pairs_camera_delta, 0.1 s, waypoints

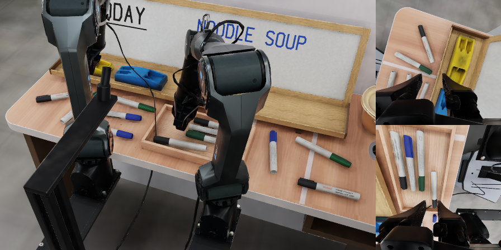R -10 -7 996, -17 70 69, -26 65 -72, 27. L -270 -167 1157, -23 68 70, 3 -71 70, 46. Camera 765, 0 -73 -68

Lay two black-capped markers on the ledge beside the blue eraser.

R: rotation rx=-0.1 ry=+0.3 rz=-0.2 grip=-1 | L: position x=-37 y=+6 z=-6 rotation rx=+1.1 ry=+1.8 rz=-5.3 grip=-8
